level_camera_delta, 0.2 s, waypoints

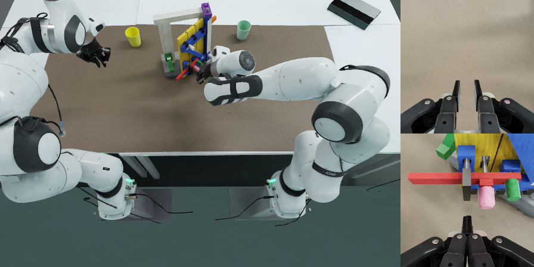R -5 892 685, -49 77 42, 65 -1 76, 0. L -426 799 674, -1 100 9, 100 0 8, 22. Camera 1034, 0 92 40, 100 0 0

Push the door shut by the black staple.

R499499499500501501500 L500500500500500500501
